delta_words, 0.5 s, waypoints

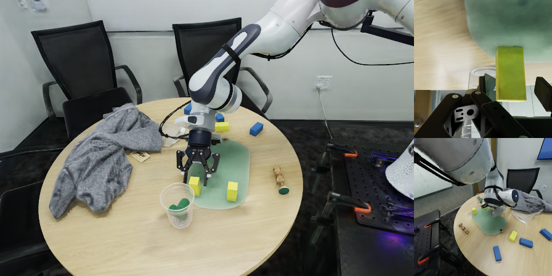R -56 602 509, -12 61 -78, 98 -3 -18, 61. Camera 651, -2 64 77, 100 3 0

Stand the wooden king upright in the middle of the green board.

R right 44 up 66 away 22 tipaway 1 ccw 1 close 1
